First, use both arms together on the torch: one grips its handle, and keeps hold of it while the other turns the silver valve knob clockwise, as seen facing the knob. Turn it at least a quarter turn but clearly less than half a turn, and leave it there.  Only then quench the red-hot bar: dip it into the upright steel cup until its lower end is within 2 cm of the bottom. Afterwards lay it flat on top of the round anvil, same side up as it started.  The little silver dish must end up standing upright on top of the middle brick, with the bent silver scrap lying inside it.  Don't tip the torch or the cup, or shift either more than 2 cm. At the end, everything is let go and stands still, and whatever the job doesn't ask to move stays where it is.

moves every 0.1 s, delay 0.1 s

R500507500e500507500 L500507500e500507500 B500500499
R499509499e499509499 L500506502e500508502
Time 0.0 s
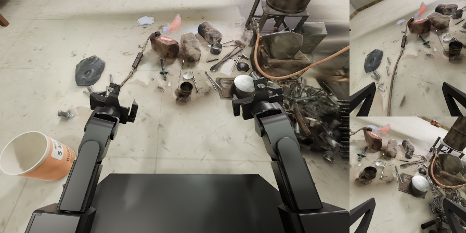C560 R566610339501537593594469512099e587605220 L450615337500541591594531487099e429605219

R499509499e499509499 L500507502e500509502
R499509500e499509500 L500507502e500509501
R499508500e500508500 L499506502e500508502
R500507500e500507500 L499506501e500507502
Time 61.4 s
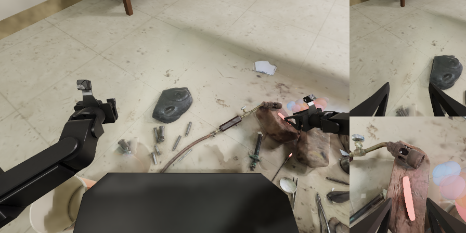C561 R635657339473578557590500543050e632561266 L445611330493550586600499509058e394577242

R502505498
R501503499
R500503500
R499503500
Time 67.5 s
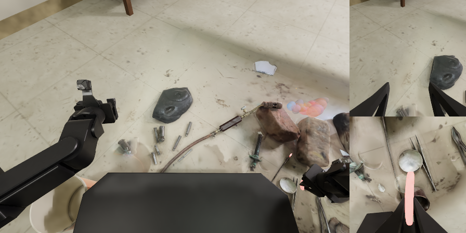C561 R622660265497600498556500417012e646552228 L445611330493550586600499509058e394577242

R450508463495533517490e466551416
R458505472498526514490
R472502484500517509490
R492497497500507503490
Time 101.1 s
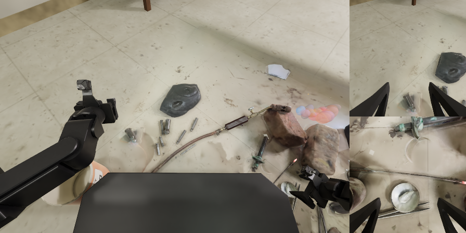C561 R618674265471591528568499573083e635556228 L435610326493550586600499508058e384577238

R501503500
hold
hold
R502507498
R502514497
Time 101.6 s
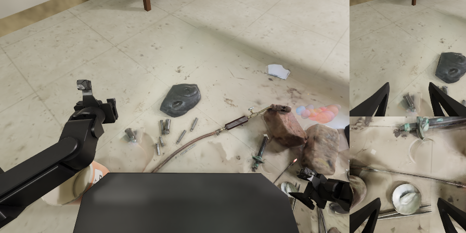C561 R617675264470591528566499575083e635557229 L435610326493550586600499508058e384577238

R502513497
R501512497499500500500
R504510498
R505511499
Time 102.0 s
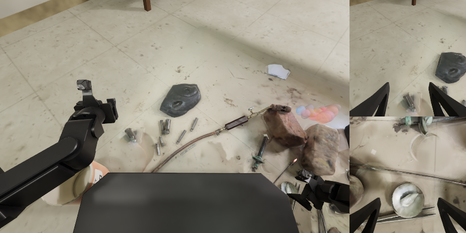C561 R618679264469591528567500575083e633561229 L435610326493550586600499508058e384577238

R502510498
R502509498
R502508498
R503509498
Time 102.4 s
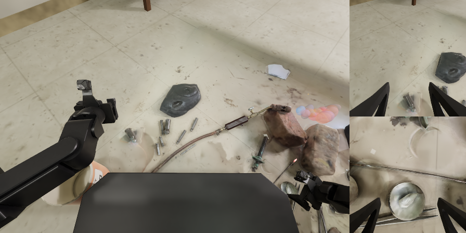C561 R619682263470591528567500575083e631564230 L435610326493550586600499508058e384577238

R502507498
R501504499
hold
hold
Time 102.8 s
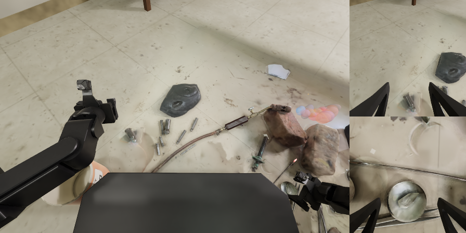C561 R619684263470591528567500574083e630566231 L435610326493550586600499508058e384577238

hold
R501504499499499500500
R501506499
R502509499
R501509497
R501509497500499500500
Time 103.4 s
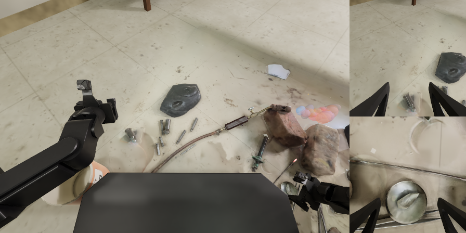C561 R619686262469591527566500575083e629567232 L435610326493550586600499508058e384577238

R502509498
R502506499
R501503499
hold
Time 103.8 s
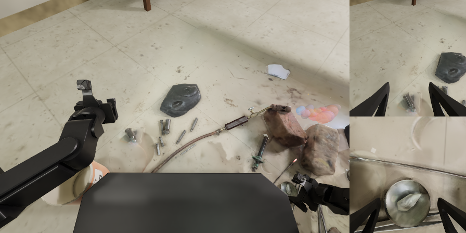C561 R619688262469591527565500576083e627569232 L435610326493550586600499508058e384577238

hold
R500501499500500500494
R500501499500500500494
R500501499499500500488
R500501499499500500488
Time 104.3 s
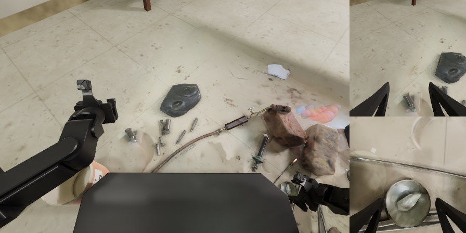C561 R619688262469591527565500576076e627569232 L435610326493550586600499508058e384577238

R501501500500500500488
R501501501500500500488
R501501500500500499488
R501501501500500499488
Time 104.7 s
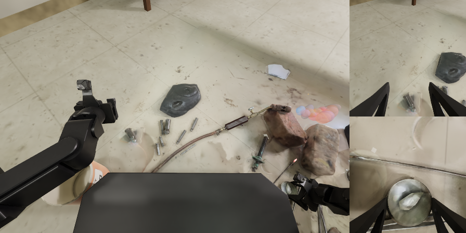C561 R620688261469591526565500576064e627569232 L435610326493550586600499508058e384577238

R499501500500500500494
R499501500500500500494
R499501500500500500494
R499501500500500500504
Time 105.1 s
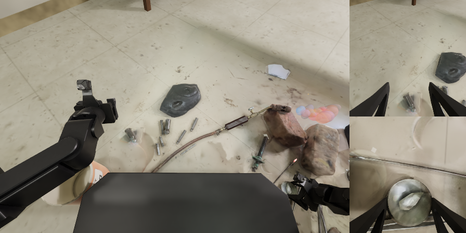C561 R620688261469592526565500576064e628569232 L435610326493550586600499508058e384577238

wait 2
R507496501
R514491502500500498500
R518482504
R522474505501500498500
R517465506501505499500
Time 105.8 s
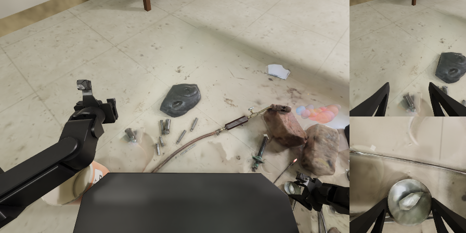C561 R623685262472593525565499576064e629566232 L435610326493550586600499508058e384577238

R509460508501510501500
R506463512502517502500
R508469519502525502500
R508473522502527503500
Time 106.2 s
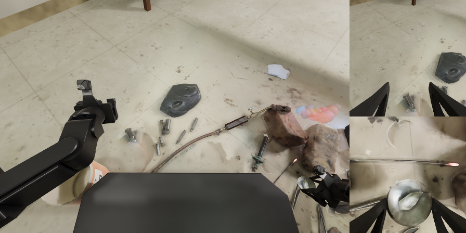C561 R630673266479593530579498561064e636554228 L435610326493550586600499508058e384577238

R509473522502526503500
R515474523502526501500
R517475525502527501500
R519480528502527501500
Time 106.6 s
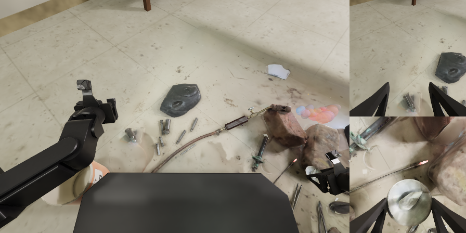C561 R636663276494592538598499518064e638549225 L435610326493550586600499508058e384577238

R521483530502527501500
R527488534502527501500
R527491540503527501500
R530496544504528500500
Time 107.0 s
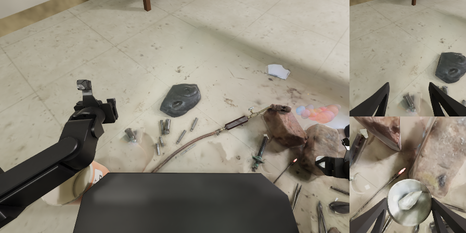C561 R645659284506593537599499486064e638549225 L435610326493550586600499508058e384577238

R535498539503528499500
R538498537503528499500
R538498537503528500500e487519529
R531499529503523500500e489514528
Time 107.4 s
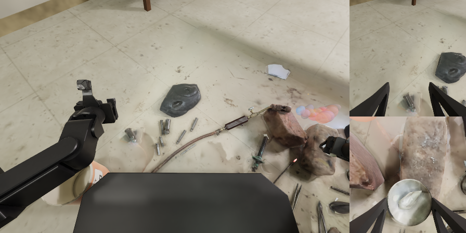C561 R658658301521592533584500446064e634558232 L435610326493550586600499508058e384577238

R526499521502516498500
R514503505500509500500
R506505498499504500500
R503502499
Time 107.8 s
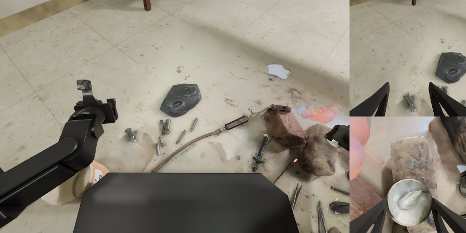C561 R664658306527591531576500435064e631561239 L435610326493550586600499508058e384577238

R502500501
R502500501
hold
hold
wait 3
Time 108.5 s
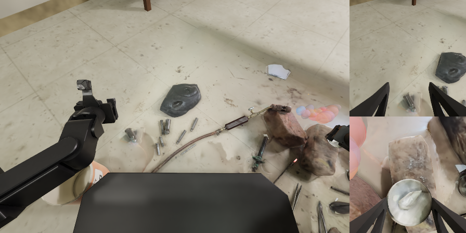C561 R664657306527591531576500435064e631561239 L435610326493550586600499508058e384577238

R501506498
R503511497
R503514495
R503511495
R504508495500500500500
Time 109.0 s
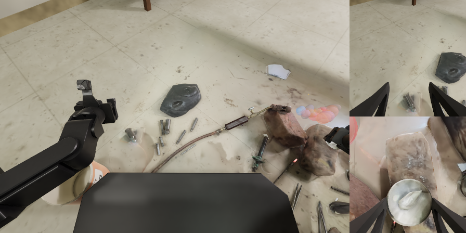C561 R665661305527591531575500434064e630563240 L435610326493550586600499508058e384577238

R505507496
R505508496
R503508497
R502506498
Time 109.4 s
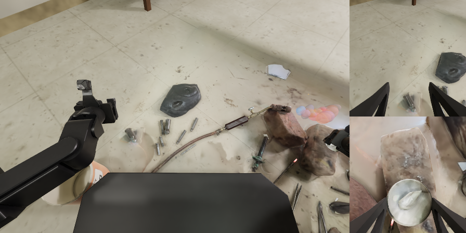C561 R666664304526591531575501434064e629564241 L435610326493550586600499508058e384577238

R502504497
R502501498
hold
hold
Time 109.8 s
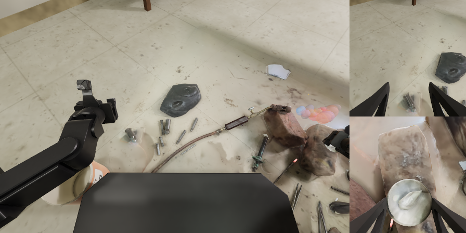C561 R666665304526591531575501433064e628565241 L435610326493550586600499508058e384577238

R501504499
R502506498
R502509496
R502509496
R503508496
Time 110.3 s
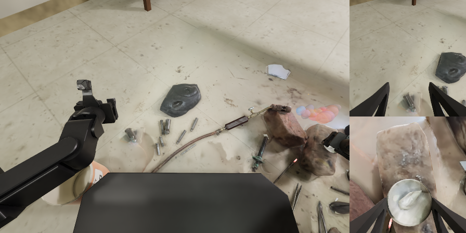C561 R666667303526591532575501434064e627566242 L435610326493550586600499508058e384577238

R504508496
R504505497
R503503498
hold
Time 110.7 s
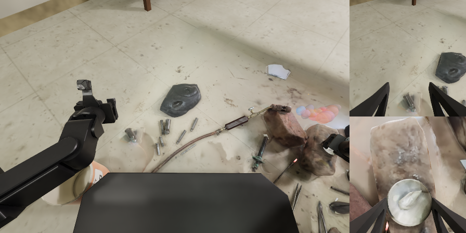C561 R667669302526591531575501434064e626568243 L435610326493550586600499508058e384577238

hold
hold
hold
R500501500499499499523
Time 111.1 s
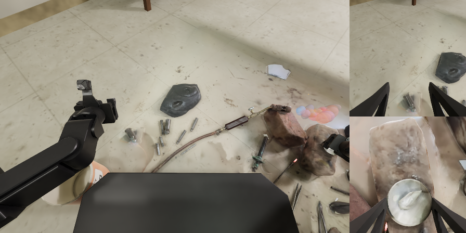C561 R668669302527591531575501434064e626567244 L435610326493550586600499508058e384577238

R499501500499499499523
R502496506500500500517
R505491511
R510485515
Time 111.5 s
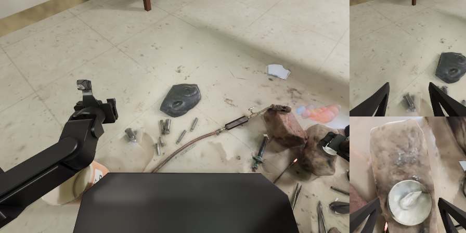C561 R668668303527591531575500434086e626567244 L435610326493550586600499508058e384577238

R513483513
R518474501
R522463493
R515450483
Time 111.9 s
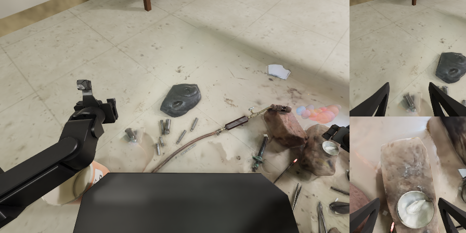C561 R670661307526592530575500434086e628563245 L435610326493550586600499508058e384577238

R499447477
R480451477501496501500
R472452482501495502500
R476461490501495502500
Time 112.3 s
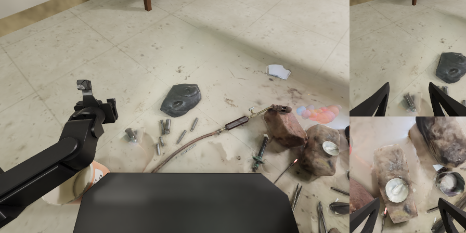C561 R673643296529591529573498432086e638548231 L435610326493550586600499508058e384577238

R484472494501496501500
R490487497
R493496496
R498498499
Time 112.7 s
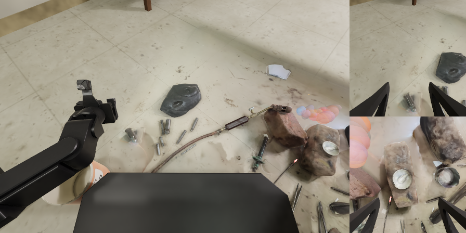C561 R668635294527591531576500435086e641538226 L435610326493550586600499508058e384577238

R500497499
R500497499
R500497499
R500498499
hold
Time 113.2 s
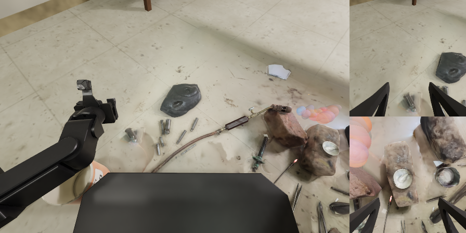C561 R668634294527591531576500435086e641537226 L435610326493550586600499508058e384577238

hold
hold
hold
hold
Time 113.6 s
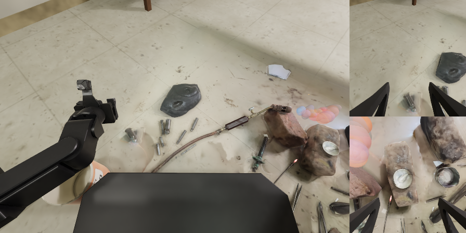C561 R668634294527591531576500435086e642537225 L435610326493550586600499508058e384577238

hold
hold
hold
hold
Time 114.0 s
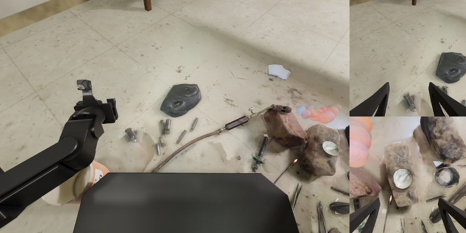C561 R668634294527591531576500435086e642537225 L435610326493550586600499508058e384577238

hold
hold
hold
hold
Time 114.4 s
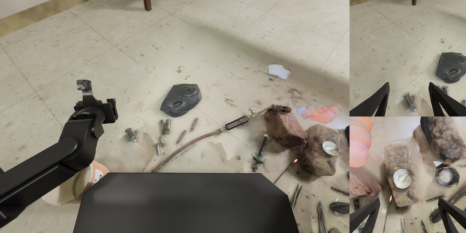C561 R668634294527591531576500435086e642537225 L435610326493550586600499508058e384577238

done
